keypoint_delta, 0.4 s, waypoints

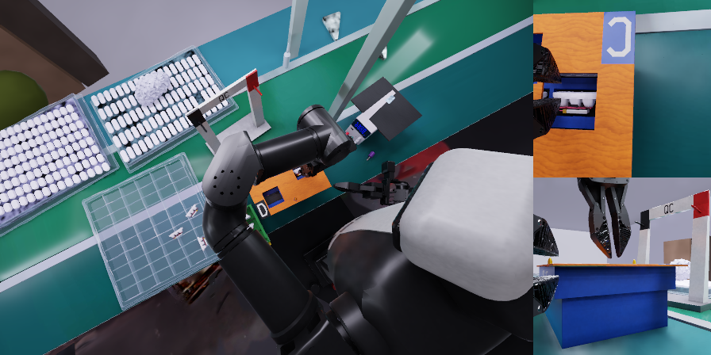R 274 814 126, -99 0 16, 0 100 0, 20. L 126 786 194, -7 99 14, 43 16 -89, 14. Camera 927, 0 98 19, 100 0 0

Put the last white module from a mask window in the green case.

R500500500499495500499504500 L500534495502500496498499504
